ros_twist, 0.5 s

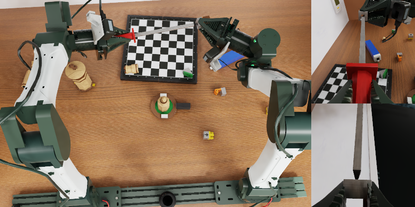R 465 -121 260, 48 87 12, -18 -3 98, 24. L 434 98 260, 19 -95 -23, -97 -15 -19, 20. Camera 8 26 895, 33 0 -94, -5 -100 -1

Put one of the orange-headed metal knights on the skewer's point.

right_twist: {linear: {x: -0.002, y: 0.018, z: 0.000}, angular: {x: 0.00, y: 0.00, z: 0.00}}
right_gripper: {position: 0.000}
left_twist: {linear: {x: 0.000, y: 0.000, z: 0.000}, angular: {x: 0.00, y: 0.00, z: 0.00}}
left_gripper: {position: 0.000}
